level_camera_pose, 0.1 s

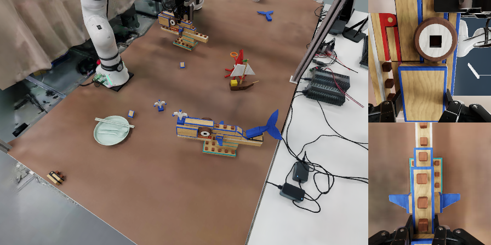R -31 728 1356, 1 100 0, -53 0 -85, 32. L -120 756 1450, -69 -1 -72, 0 -100 0, 64. Camera 901, -1 82 57, 100 1 0
R492682589501600500447500415032 L470689613431499428500400500064

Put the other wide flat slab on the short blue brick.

R491686588499600498447498415000 L468689610431499428501400500024
